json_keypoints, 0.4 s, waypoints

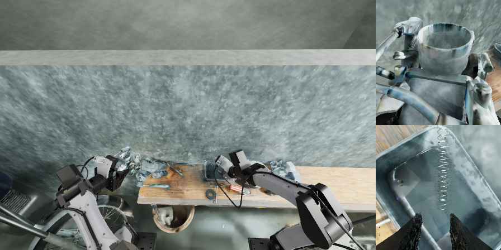R 318 -117 68, 40 35 -84, 81 -57 15, 31. L 227 351 249, 78 -38 -49, -42 -91 4, 54. Camera -88 40 869, 68 5 -73, 4 -100 -2
{"right": {"points": [269.9, -159.1, 168.9, 297.7, -102.5, 63.6, 339.2, -131.6, 71.4]}, "left": {"points": [132.7, 397.0, 308.2, 211.1, 317.4, 250.8, 242.2, 384.7, 247.8]}}

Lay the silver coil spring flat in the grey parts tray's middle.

{"right": {"points": [277.4, -158.4, 173.9, 311.1, -94.3, 74.8, 353.2, -122.5, 84.3]}, "left": {"points": [132.2, 397.1, 307.4, 218.9, 335.2, 249.6, 233.3, 366.0, 248.3]}}
